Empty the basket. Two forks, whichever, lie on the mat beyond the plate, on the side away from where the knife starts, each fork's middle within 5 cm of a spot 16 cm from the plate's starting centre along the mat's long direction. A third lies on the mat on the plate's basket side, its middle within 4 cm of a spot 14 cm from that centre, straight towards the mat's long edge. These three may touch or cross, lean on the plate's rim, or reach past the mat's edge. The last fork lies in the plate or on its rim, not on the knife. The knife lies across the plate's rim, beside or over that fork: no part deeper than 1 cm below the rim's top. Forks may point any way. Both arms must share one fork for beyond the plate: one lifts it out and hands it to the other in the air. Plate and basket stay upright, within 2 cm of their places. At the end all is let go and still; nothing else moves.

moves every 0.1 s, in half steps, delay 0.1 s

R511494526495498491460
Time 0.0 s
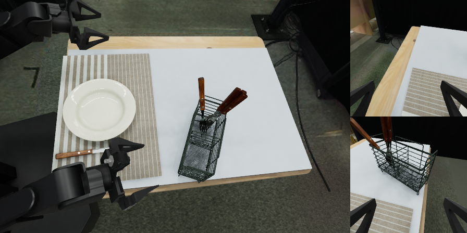C564 R501630279587536534537497407100e399642227 L461628385588534533536496407099e348643353

R521486554488494482460
R534482591484490476460
R541478612481488473476
R543482623481486473493
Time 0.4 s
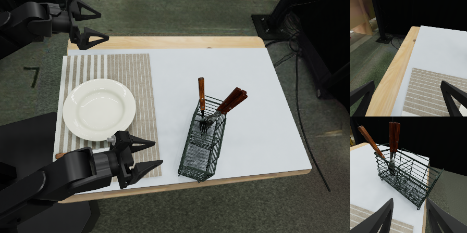C564 R508625292591523533538478410041e406642232 L461628385588534533536496407099e348643353

R547480625478486469500
R546484622477488471500
R546486622477488471500
R544492604483490478500
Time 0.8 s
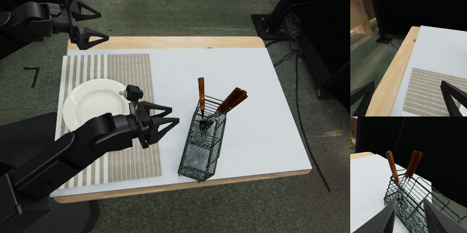C564 R517618314593504538535454418040e420640243 L461628385588534533536496407099e348643353

R544500584486492486500
R550506559490496494500e563474532
R555508546494496500500e562470527
R560506539
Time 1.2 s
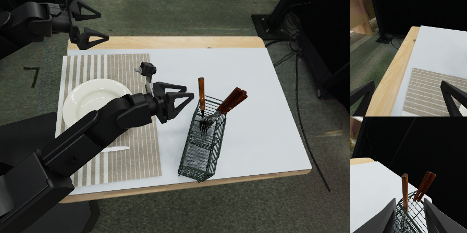C564 R527617327591499541534447423040e432636251 L461628385588534533536496407099e348643353

R561508531
R537512519
R511510515
R499506508
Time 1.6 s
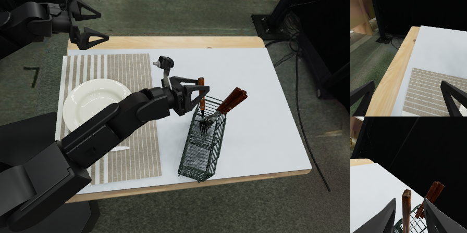C564 R535618330591500542535445424040e439632254 L461628385588534533536496407099e348643353

R498504506
R498502506
R498502506
R499502504
hold
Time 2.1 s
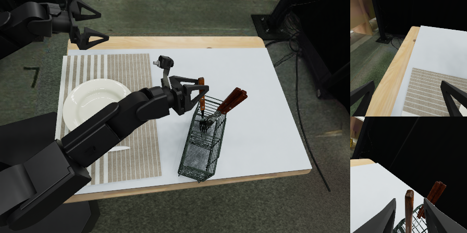C564 R534618331591500542535446424040e439632255 L461628385588534533536496407099e348643353

hold
hold
R501502498502502501468
R500500500500502500468
R499502502500500500482
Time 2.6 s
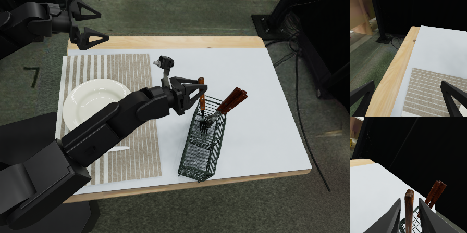C564 R534618331591501541535446423010e439632255 L461628385588534533536496407099e348643353

hold
hold
hold
R496480511
R492460520
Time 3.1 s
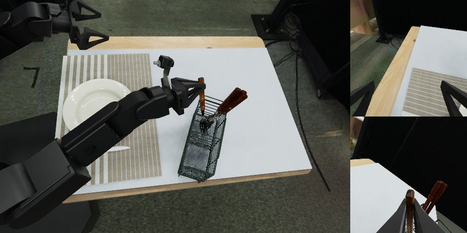C564 R534618331591502540535447423010e439631256 L461628385588534533536496407099e348643353

R490434526
R489414528502498494500
R493384517503498493500e540474501
R499368504504496491500e551468492
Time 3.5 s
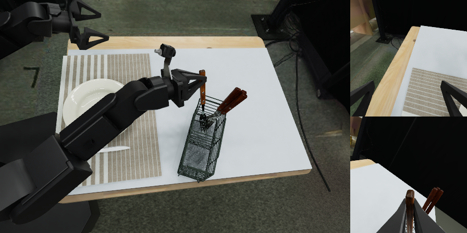C564 R533609334592506539536448423010e442629257 L461628385588534533536496407099e348643353

R493354497506490496491
R487360484509490504491
R461400495516482515492 L506482481496510500460
R443444507522476526492 L511464461492520499460
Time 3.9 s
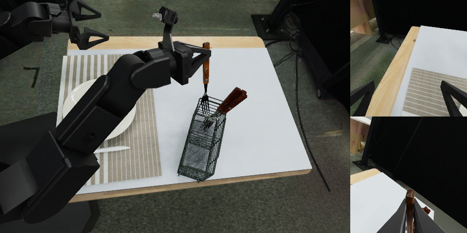C564 R529588336586512550550456425009e448625258 L461629383588536530534494406085e349643354

R433478510520476532492 L519430447492530493460
R429494516520474536492e486512498 L524408436490536492470
R425498521523472535492e486512498 L525400432491540490486
R428498518519472533492 L526400426489542489500
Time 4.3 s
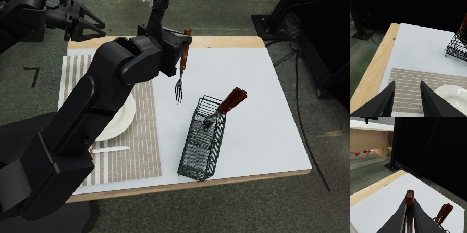C564 R515587340569525568573483433009e447626259 L465617369593536502509481402033e355642359

R429502516518472535492 L523406427490540492500
R428500518520474536492 L522404425490542492500
R430500519520474536492 L532418427492538493500
R435500517519476533492e490508494 L543430431492532493500
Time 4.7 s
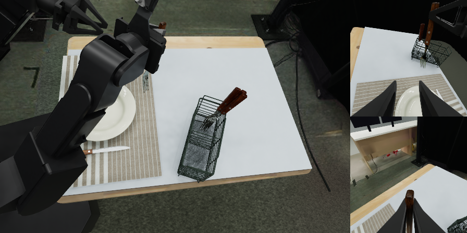C564 R500588345543532584586513451009e444628261 L470600354591531472480472406033e368640364

R452500511514482525492e501502481 L554472442493520497500
R458506507505484515492 L565508457496508500500
R478506502503492510492 L541522473498504506500e526496493
R490504498e500502489 L518514488
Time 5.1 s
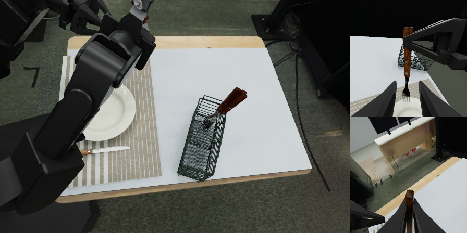C564 R493588347530530591587530461009e442629261 L478598346588530462471470409033e379638365

R494502498e503500488 L508498497
R491500501 L505498498
R495500496 L504500500
R495502496
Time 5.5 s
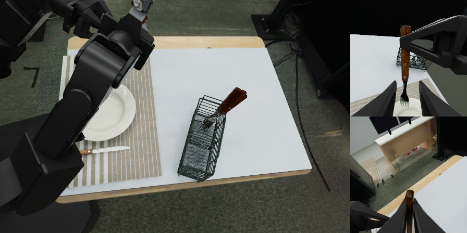C564 R493587347530530591587531461009e442629261 L479597345588530462471470409033e379637365

R497502497
hold
hold
hold
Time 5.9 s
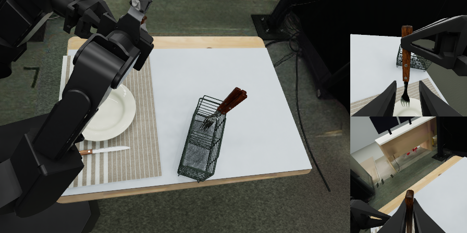C564 R492587347530530591587530462009e443629260 L479597345587530462470470409033e380637365

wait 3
L517506494
L535514488
L536518485
L532516480
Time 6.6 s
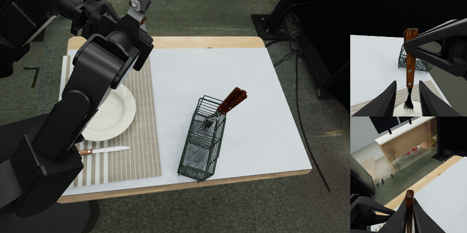C564 R492588347529530591587530462009e443629260 L484599345588530463472470409033e382636365

L527510481
L525508482
L514502486
L504500489
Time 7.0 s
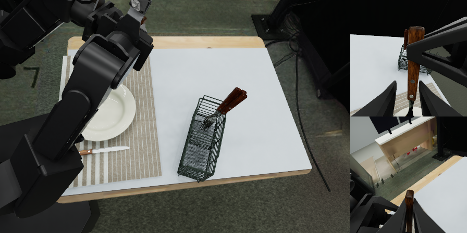C564 R492588347529530591587530462009e443629260 L488601343588531463472470409033e385636364

L501498492498502499467
L501496492498502499467
L500498494496500499482
L502498501496498499489
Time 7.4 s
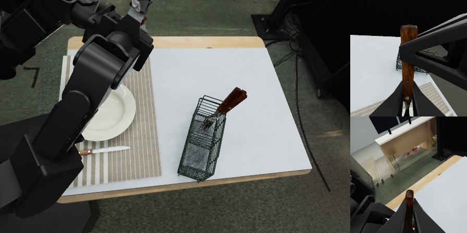C564 R492588347530530591587530461009e443629260 L488601342587531462470471409012e385636364

L500498500498500499489e499500504
L500498500498500499489e498498506
hold
L500498506
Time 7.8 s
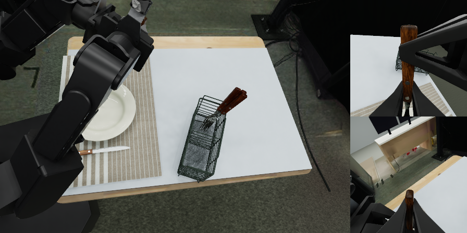C564 R493588346530530590587530461009e443629260 L489601341587530462470470409011e385636364

L500498506
L500498506
L500498506
L500498506
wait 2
R499498502502500501522 L499498504
R499498502500500500522 L499498504
R499500502500500500517
hold
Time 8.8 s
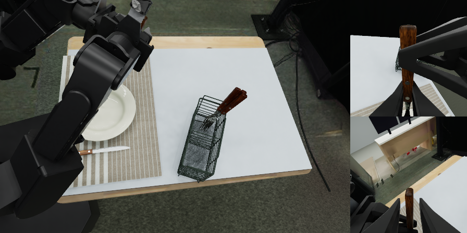C564 R493588346530530590587530461029e443629260 L489601341588529462471470409011e385636364

hold
hold
hold
R490492472
R480484442
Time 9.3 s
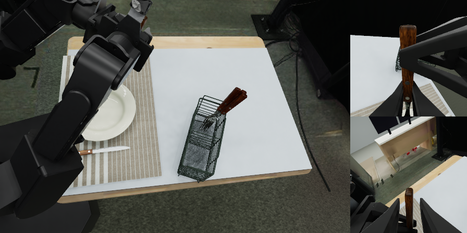C564 R491588346529531591587530462029e441630258 L489601342588530462471470409011e385636364

R459508421493512501500 L487518510504500512490
R452542410483526506500e462530424 L477536519505500524490
R431566420477528508500e446534424 L466550531509498532490
R423574428471524503500 L458558535510500539490
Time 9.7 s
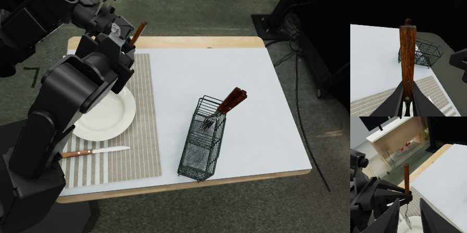C564 R483596329540544580578529445029e433635250 L485609345581545463476468408011e383635368

R417570438477524508500 L452562539513500542490e478484560
R417572438477526510500 L451566541512498544490e477476573
R417570443480524511500e417524460 L448568537516502545490
R418570445480524511500e412518460 L454562533514504545490
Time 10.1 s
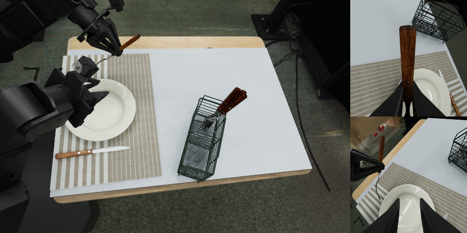C564 R468612315552560561561524425029e416641240 L474624355561573469488470405011e379630381

R421576440475522509500 L459568533512502546490e496444591
R420580435475524514500 L458578541512498550490e498412628
R420582437475526514500 L455588557524502553490
R422578443477526514500 L465584540517502550490
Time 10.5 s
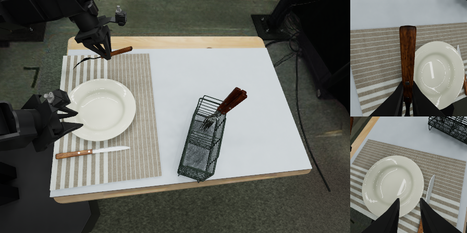C564 R454629300558573536543509410029e394643233 L465637363533591475497475403011e380619397

R431586453481524516500e364486488 L480582513512502544490e546432547
R447594459482522512500e377480489 L488578513515502538490e553442528
R477598476487514512500 L498564514511498526490
R506590491491504507500 L501556509508498518490
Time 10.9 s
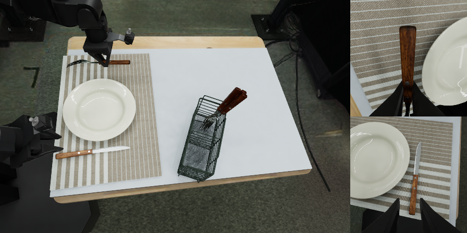C564 R443645293556581520530503405029e374641230 L462650364508598481501481402011e386607405

R518550499495502502500 L498552499502500512490e520490497
R510522491493502501500 L501552487e522486500
R511502494 L501528496
R512500496 L502512505
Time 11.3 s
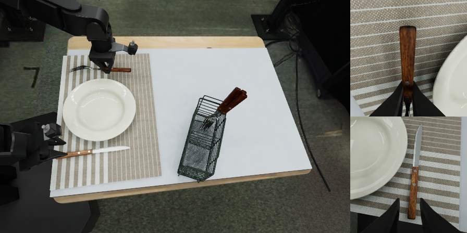C564 R443652293554582518530501405029e372640229 L461659364503598482502482402011e389605406

R512500496 L502504501502498501518
R512498496 L502502501502498501518
R510500497 L503502499502500501515
R505502498
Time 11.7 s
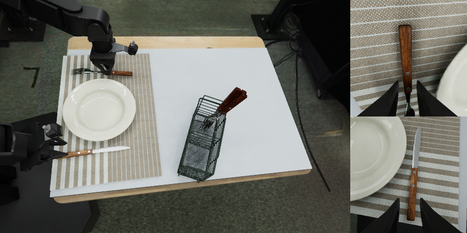C564 R444651293555582518529501404029e372641229 L461659364503598482503482402028e389605406

R503502497 L501502496
L501504496
hold
hold
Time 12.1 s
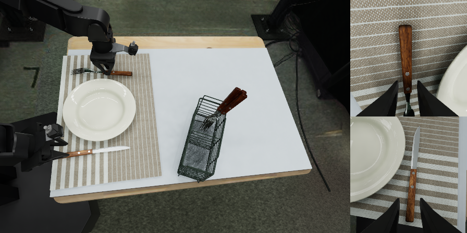C564 R445652293555582517529501404029e373641229 L461659365503598483503482402028e390605406

hold
hold
hold
hold
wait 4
